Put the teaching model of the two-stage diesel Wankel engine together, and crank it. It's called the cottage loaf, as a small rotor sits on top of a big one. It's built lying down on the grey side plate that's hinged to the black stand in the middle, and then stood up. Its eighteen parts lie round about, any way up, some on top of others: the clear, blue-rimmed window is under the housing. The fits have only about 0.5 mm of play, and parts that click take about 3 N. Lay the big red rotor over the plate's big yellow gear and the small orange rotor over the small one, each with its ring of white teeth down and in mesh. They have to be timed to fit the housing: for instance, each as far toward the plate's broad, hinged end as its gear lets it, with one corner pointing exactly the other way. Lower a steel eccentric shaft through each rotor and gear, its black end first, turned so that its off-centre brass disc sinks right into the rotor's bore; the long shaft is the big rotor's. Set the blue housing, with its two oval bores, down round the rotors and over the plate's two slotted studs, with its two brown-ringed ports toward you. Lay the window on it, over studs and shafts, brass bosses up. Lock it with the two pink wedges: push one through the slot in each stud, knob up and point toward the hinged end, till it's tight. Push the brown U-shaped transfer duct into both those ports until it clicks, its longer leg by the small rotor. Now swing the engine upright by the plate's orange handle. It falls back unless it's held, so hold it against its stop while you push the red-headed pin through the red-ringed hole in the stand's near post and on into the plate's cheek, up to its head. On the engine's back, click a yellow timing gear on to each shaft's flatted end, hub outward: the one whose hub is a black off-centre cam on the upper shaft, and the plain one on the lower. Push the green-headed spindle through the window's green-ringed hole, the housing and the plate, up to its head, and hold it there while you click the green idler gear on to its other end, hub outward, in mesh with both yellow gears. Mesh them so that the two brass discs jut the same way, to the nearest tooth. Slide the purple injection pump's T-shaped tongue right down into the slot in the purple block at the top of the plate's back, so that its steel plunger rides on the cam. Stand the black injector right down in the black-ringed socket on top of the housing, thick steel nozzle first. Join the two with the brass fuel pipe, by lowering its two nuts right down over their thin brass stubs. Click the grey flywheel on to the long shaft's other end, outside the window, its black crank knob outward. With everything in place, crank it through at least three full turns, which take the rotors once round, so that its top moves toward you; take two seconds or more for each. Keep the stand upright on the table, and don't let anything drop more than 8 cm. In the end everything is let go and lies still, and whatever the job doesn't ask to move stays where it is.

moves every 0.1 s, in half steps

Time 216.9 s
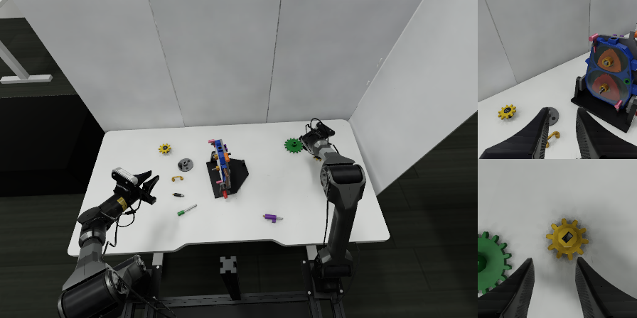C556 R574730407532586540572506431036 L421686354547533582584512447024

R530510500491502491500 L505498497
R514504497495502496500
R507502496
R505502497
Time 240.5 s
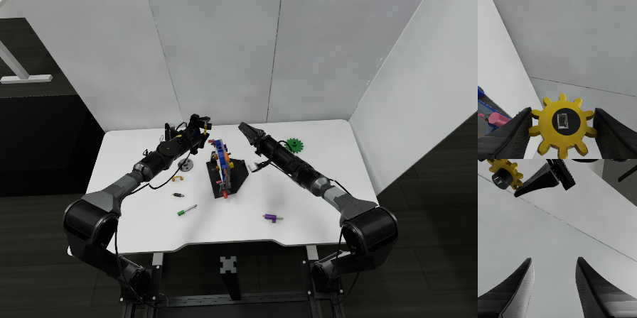C556 R494654378426483565476417450037 L463674396543538582515408535055

R486504499529492478500 L589408445477520437490
R493506499513496491500 L582416445476520443490
R498508501 L570426449478520455490
R499510503 L562434451478518460490
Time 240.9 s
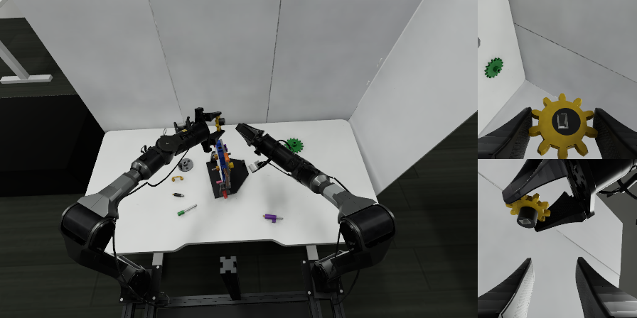C556 R493653377422481560471427439037 L477660389563531571486414550055

R500510504 L540454465486512474490
R500510504 L522472477495508487490
R500508504 L510482485500504496490
R501506502 L508484489
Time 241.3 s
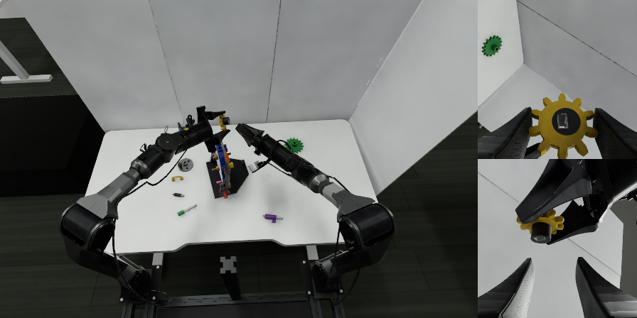C556 R492654378422481560471426439037 L480658387567530568481418555055

R501504502 L506486490
L506486490
L504488491
L503490494
